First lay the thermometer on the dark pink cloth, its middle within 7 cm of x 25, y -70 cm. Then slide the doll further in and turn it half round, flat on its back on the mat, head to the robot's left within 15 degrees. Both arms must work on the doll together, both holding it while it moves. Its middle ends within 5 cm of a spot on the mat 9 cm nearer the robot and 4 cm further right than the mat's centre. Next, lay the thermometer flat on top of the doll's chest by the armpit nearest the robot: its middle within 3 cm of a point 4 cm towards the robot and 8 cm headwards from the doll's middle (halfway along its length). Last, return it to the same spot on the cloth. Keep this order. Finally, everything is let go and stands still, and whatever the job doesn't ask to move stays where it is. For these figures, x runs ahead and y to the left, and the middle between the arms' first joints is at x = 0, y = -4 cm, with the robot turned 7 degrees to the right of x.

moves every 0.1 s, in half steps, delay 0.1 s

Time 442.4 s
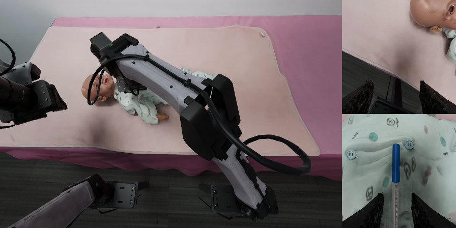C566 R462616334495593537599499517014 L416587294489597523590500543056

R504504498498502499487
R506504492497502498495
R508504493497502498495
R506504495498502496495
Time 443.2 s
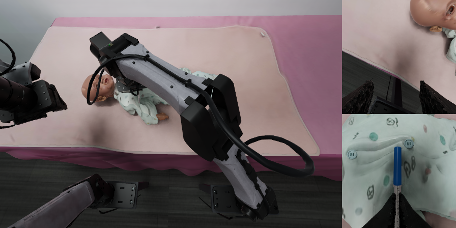C566 R464615332496594535599498515006 L416587294489597523590500543056

R628432483503508502495
R650418497510512510495
R650422509515512516495
R639432514517512518495
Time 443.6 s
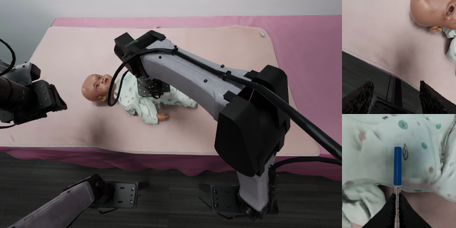C566 R492612325506596529600492505006 L416587294489597523590500543056

R630450512515510516495
R627458510516510515495
R630462510516514515495
R632460511518516513495
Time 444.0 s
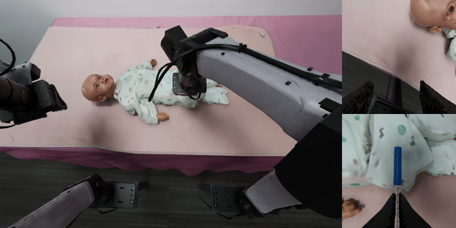C566 R519611323509596528599493492006 L416587294489597523590500543056

R635462513518518513495
R638466513517520510495
R639472511518522509495
R638474513520522507495
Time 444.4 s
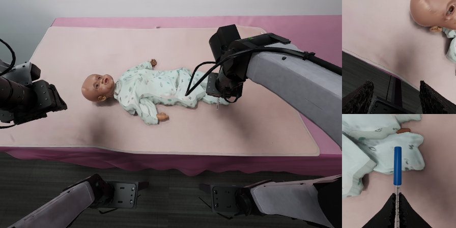C566 R546611320513596526596494473006 L416587294489597523590500543056

R639478514518524506495
R642478516519524504495
R647482517520524503495
R648484515520524503495
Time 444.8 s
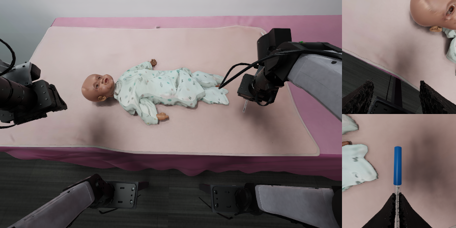C566 R573613317518596522587494452006 L416587294489597523590500543056

R650486519520522500495
R652490523518520499495
R654500527517516498495
R661496535519514494495
